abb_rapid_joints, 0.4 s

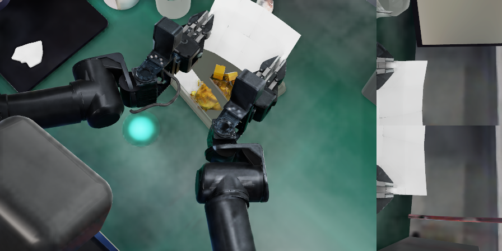R joints -28 -10 56 -66 -34 -6 -40, 609 -19 142, 98 7 -17, 7 -100 1, 9. L joints -16 22 -40 -82 32 -1 36, 596 161 143, 98 7 -17, 7 -100 1, 9. Camera 89 -216 1227, 26 22 -94, 64 -77 0
T_ROB_R: MoveAbsJ [-28.2,-9.7,56.3,-66.1,-34.2,-6.1,-39.8], vmax, fine, tool0;
T_ROB_R: g_MoveTo 8.6;
T_ROB_L: MoveAbsJ [-15.8,21.8,-39.6,-81.7,32.3,-1.3,35.9], vmax, fine, tool0;
T_ROB_L: g_MoveTo 8.6;

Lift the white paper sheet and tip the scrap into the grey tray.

T_ROB_R: MoveAbsJ [-25.7,-19.3,55.2,-87.7,-42.0,9.0,-46.1], vmax, fine, tool0;
T_ROB_R: g_MoveTo 0.0;
T_ROB_L: MoveAbsJ [-13.0,25.5,-38.9,-98.0,38.8,12.8,43.8], vmax, fine, tool0;
T_ROB_L: g_MoveTo 0.0;
